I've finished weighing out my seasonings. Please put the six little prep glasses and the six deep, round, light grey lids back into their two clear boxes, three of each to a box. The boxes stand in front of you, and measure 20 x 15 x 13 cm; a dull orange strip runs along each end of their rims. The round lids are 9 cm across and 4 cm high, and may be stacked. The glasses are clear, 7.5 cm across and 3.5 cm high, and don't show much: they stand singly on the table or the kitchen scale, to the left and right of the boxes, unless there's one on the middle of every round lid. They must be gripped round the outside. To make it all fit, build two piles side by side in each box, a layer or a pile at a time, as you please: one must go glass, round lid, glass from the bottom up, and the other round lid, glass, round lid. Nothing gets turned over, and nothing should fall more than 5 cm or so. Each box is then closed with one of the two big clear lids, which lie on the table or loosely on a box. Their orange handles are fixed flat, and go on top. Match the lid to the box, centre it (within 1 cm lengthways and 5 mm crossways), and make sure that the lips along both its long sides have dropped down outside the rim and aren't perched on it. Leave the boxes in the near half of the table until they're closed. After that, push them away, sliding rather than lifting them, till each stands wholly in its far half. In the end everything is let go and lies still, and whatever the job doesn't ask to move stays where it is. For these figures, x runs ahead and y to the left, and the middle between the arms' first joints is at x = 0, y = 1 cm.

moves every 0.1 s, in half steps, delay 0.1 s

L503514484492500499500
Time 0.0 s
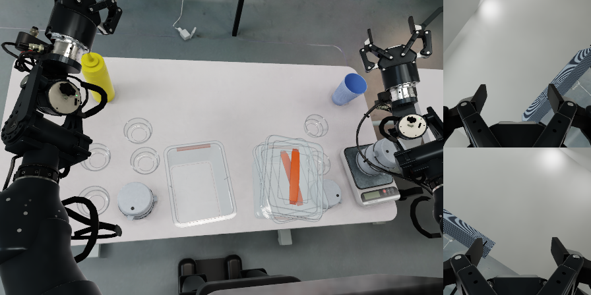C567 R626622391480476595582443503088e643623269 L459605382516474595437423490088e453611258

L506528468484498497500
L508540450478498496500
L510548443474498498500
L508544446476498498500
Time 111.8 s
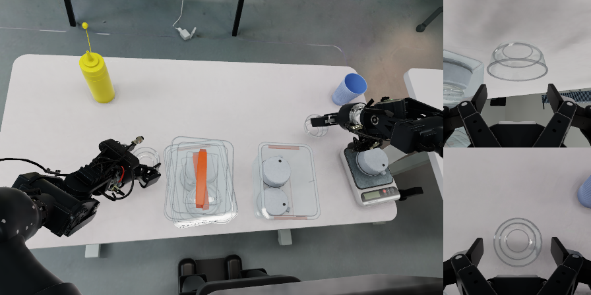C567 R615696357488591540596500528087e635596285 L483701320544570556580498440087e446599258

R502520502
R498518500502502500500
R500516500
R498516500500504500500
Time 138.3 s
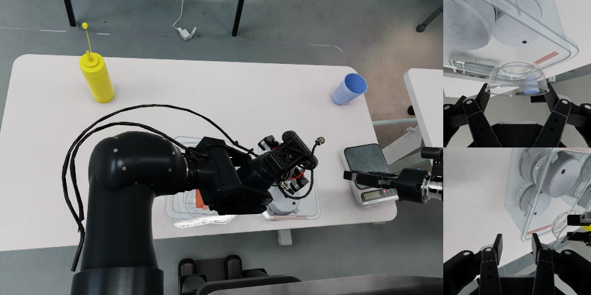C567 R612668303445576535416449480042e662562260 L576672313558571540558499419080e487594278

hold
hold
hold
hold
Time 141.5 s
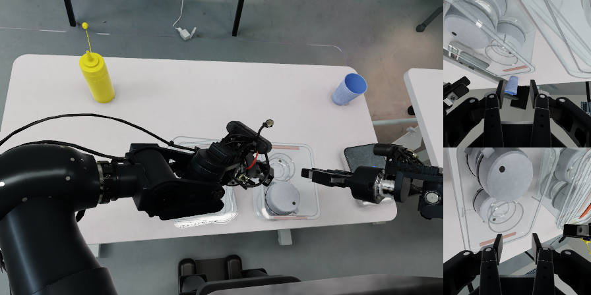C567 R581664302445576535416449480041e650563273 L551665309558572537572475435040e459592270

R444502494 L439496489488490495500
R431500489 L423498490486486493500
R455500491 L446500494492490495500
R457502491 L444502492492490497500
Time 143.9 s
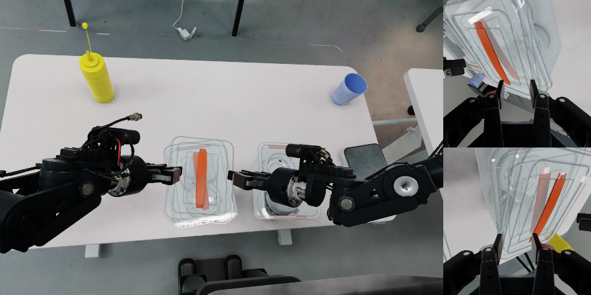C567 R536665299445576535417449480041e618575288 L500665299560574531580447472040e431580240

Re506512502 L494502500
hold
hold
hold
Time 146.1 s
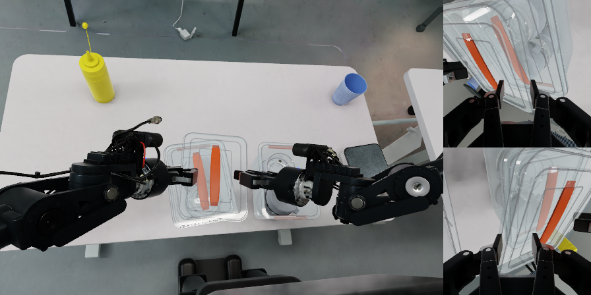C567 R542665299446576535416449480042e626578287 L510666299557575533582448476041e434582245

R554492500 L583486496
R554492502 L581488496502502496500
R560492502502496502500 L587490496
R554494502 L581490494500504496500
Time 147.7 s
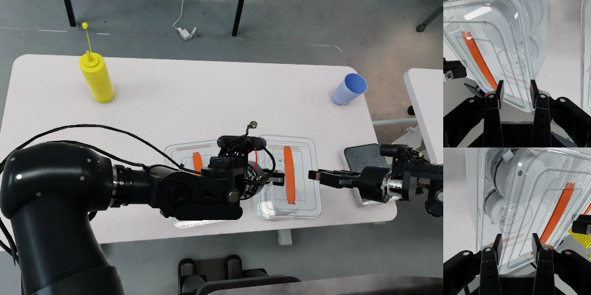C567 R588667302444576533417450476042e662570265 L557667301556575535583448478041e464593273

R500506496 L528502496e533478518
R498508496 L526500500
R496506496 L524500498
R496506494 L524502496
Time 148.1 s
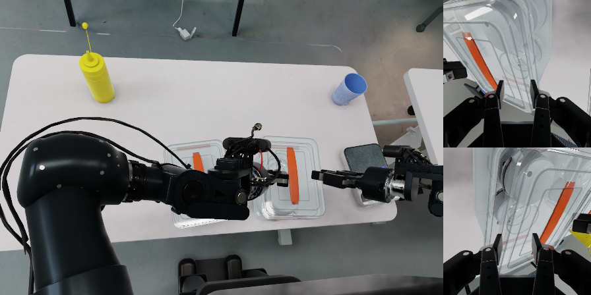C567 R591669302444576533417450476042e663571264 L559669301556575535583448478041e469591275

R494506494 L524504496e525492510
R494504494 L522502496e525488510
R490500495 L518494497
R488496495 L516490497
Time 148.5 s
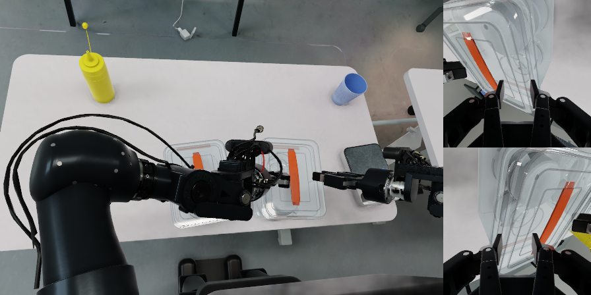C567 R592671302444576533417450476042e663572264 L561671301556575534583448479041e472591276

R486494495 L514490495
R486494495 L514490495
R486494495 L514490495
R486494495 L514490495
R486494495 L514490495
R486494495 L514490495
R486504495 L515500493502500496500
R486514497500494504500 L515510493
R484516493498492504500 L513514489500500498500
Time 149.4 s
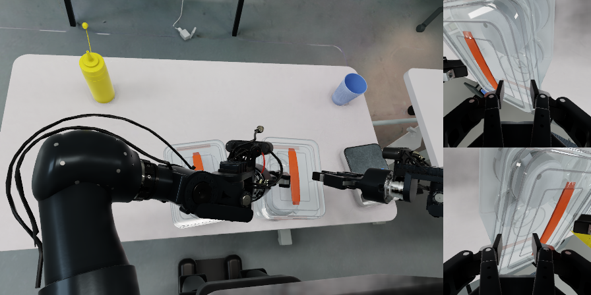C567 R593672303444576533417450476042e663573265 L561672301556575536583448479041e473591276

R484514493500494502500 L513512493
R484512493 L514510495
R486510493 L514508495e512500503
R496506498 L504506496e504496502
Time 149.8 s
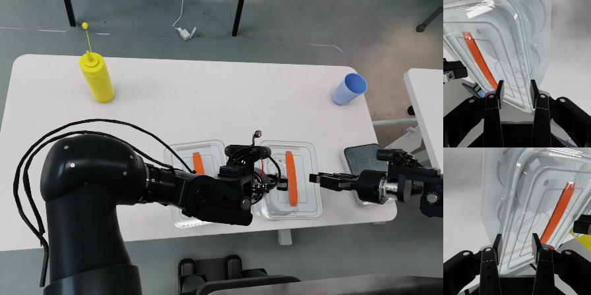C567 R593676302444576532417450475042e661575267 L561676301555575536583448480041e474594276

R504502500 L494504500
R514490499 L484490503
R522480500 L476480500
R514466501500500504500 L484466501500500496500
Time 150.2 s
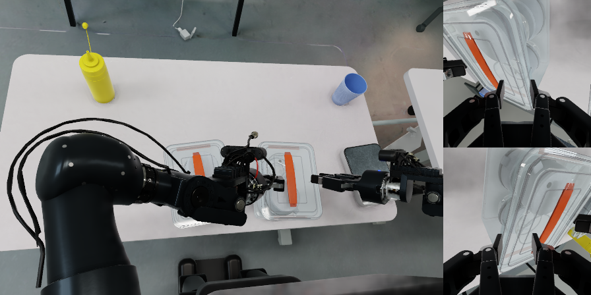C567 R595676302443576531418449474042e663575266 L559676300557574536582447479040e472592276

R504456500499500508500 L494458502502498494500
R500440494501498520500 L485460483507496484500
R503428490500496530500 L468466466510494475500
R506454494501498520500 L468488468503494484500
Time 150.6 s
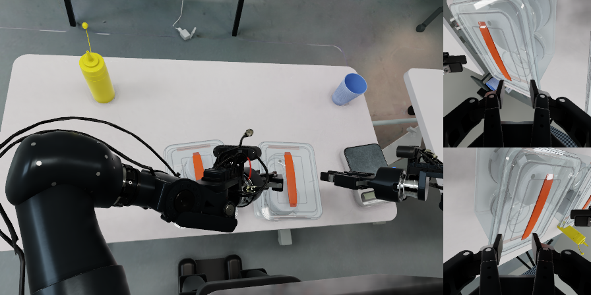C567 R595666301434570529425440473042e667571259 L557668299563567539577441477040e466590274

R494480477501500516540 L464500465503494486540
R474490446498498522540 L461496453507494480540
R471496436496498522534 L450506444501492482535
R469502436495500518515 L454502446499492484516
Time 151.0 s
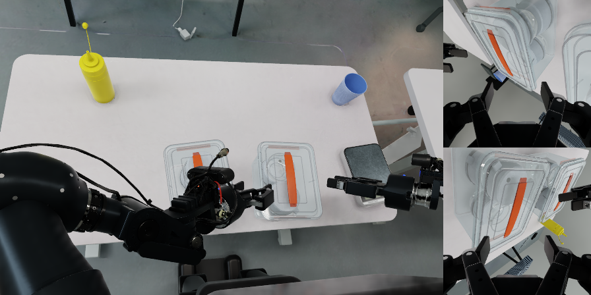C567 R593661295425559529434430471078e670572254 L550666291569556545570433476076e455594267

R467506433495502516505 L452500448501490486506e435538431
R465508431495500516500e508530499 L452500446501490486500e434542421
R461508431495502514500e506534500 L446508444495486488500
R461506433495504514500 L448506444495486490500
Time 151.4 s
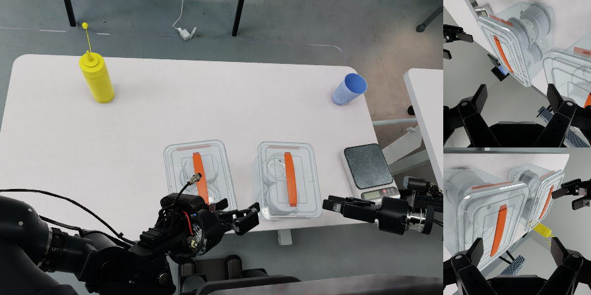C567 R587662283419552529442423473087e671577254 L541665280573547550563426478087e444600255

R461508431493504512500 L454502446497488490500
R468532443493506508500 L456516451496486494500e464522421
R471552454496508504500 L456530451494486496500e466530411
R477558460496508502500 L454540450492484497500
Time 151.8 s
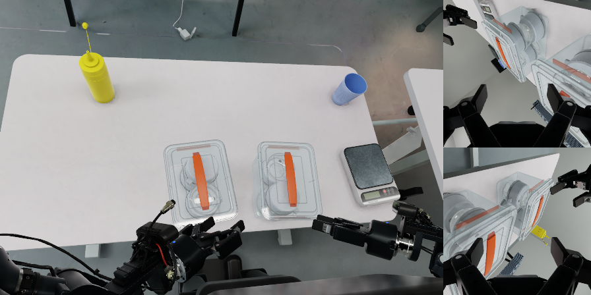C567 R580666272418547532445419477087e670586257 L533666270572543555560421483087e438603243

R482562475496510498500e492580499 L468554470492484501500
R487572491496512494500e493580487 L483568489494482506500
R490572497496516494500 L494570494494484506500
R488562497499516490500 L498564494492486505500
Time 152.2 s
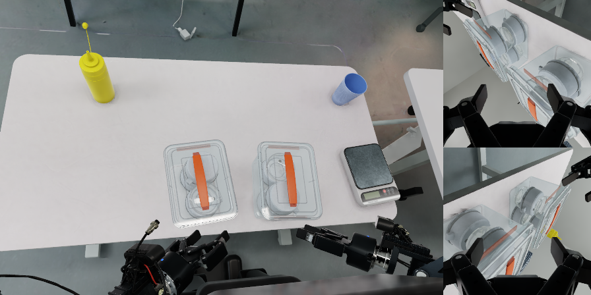C567 R578679269422550538441421483087e667601258 L527677266564546561563422493087e436611231

R488548499501514488500 L500552500493486508500
R488534499501510492500e498546470 L502542504497488508500e519536465
R492530501498510494500 L502534502498492506500
R494524500498508494500 L500528498496494504500
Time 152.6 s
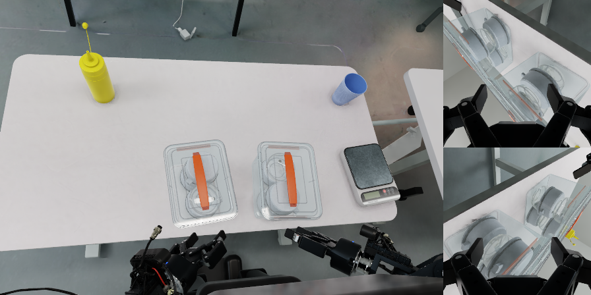C567 R576689270430555545434426488087e665611256 L526687267556551565567426501087e440618226

R492516499502506494500e500524478 L502520502498494504500
R494512502502506496500e502522474 L502516504498494504500e509516465
R496512500498504496500 L502512504e507514458
R496510500500504496500 L496518498496494504500
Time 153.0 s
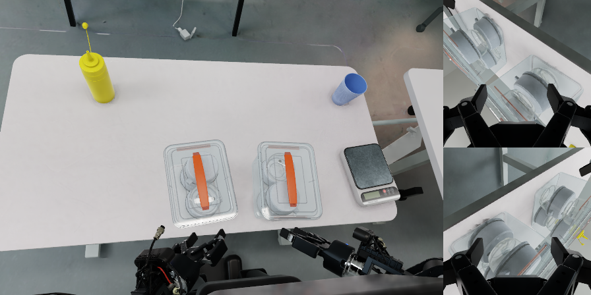C567 R575692270435558549430429491087e665616252 L526691268553554566569428504087e442622222

R494508502500504496500e500518478 L498518500498496506500
R494510500500504496500e502518472 L502512504e510514473
R498508500 L502508504500498502500e509510465
R498504498 L500506496
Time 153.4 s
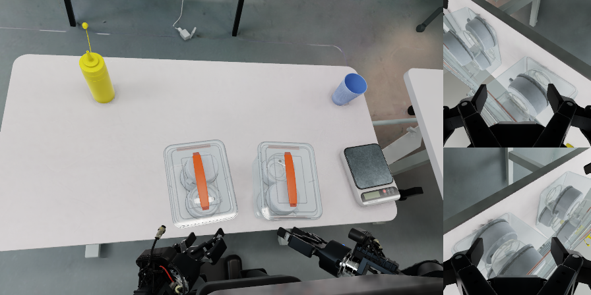C567 R575694271438560551428431492087e664619249 L526694268550556566571430505087e443623218

L502502496
hold
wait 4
R497500512 L499498514
R496500526 L496496528
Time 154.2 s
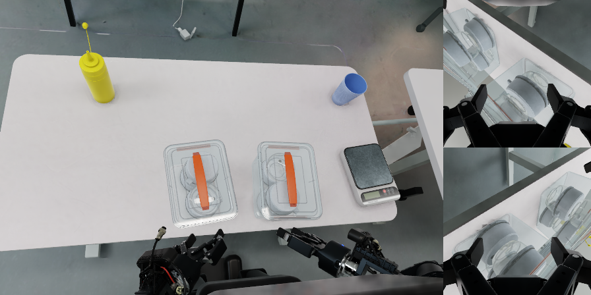C567 R575695271438560550428431492087e664619248 L526695268549557566571430507087e444624216

R495498536 L493494536
R497498536e507502482 L493496536e501502488
R499498536e510504475 L492498533e501502484
R506502533 L488502527
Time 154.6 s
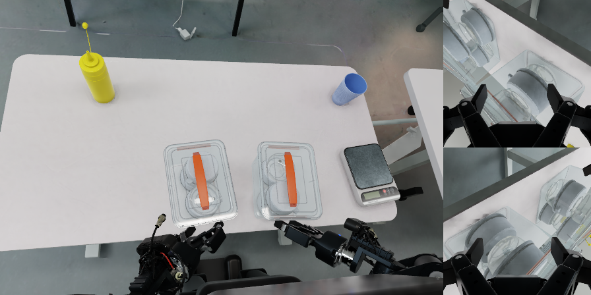C567 R574695277437560550428431492087e664619248 L525694274549556566571430506087e444624217

R505500542 L487502537500502500500
R502498552 L484498551502504500500
R503496570502498500500 L479498567504506502500
R500496578 L478498575504506502500
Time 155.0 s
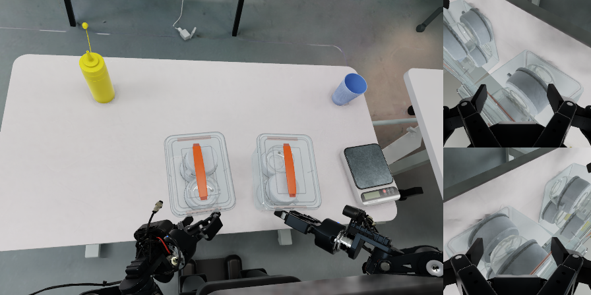C567 R574695285437560549428431493087e664619249 L523694281551557564571430506087e443623219

R502494556e495500508 L484496553
R498494552504498500500e495502508 L486496553502502500500
R500502558 L485500561500504500500
R502496558 L484496559
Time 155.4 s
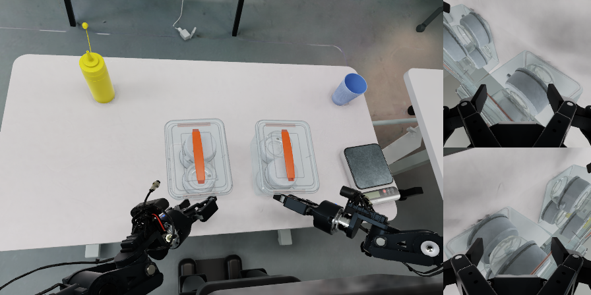C567 R574695296436560548428431492087e663618252 L521695292553557562571430503087e443622224

R500494558 L488494557504502500500
R497498564502498500500 L491498564500504500500
R500494558 L488494559
R498494560 L490494559504502500500
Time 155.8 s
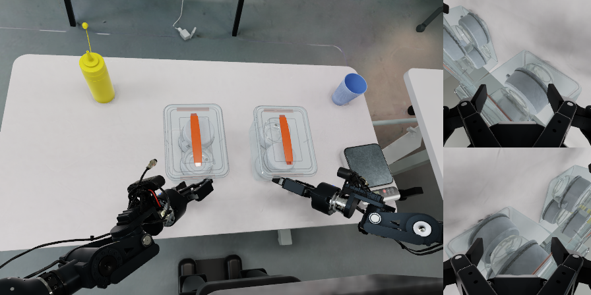C567 R574695307436560548428431491087e661618256 L518694303554557562571430502087e444622230

R495498566 L491500564
R498494558502500498500 L490494557
R498494556 L492492558502502500500
R497498566500498500500 L493498564
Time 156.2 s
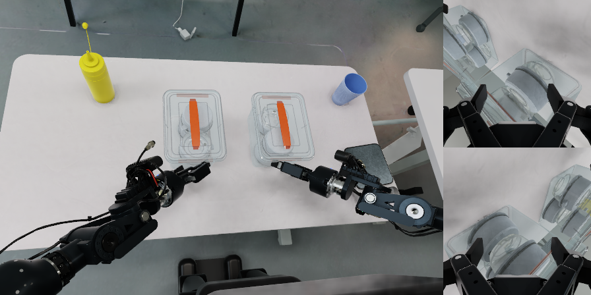C567 R573696319436561547428431490087e657618261 L517695314556557560571430500087e447622237

R500494558 L492494560
R498494558 L494494558504502500500
R495498564 L495498564
R498494558 L492494556
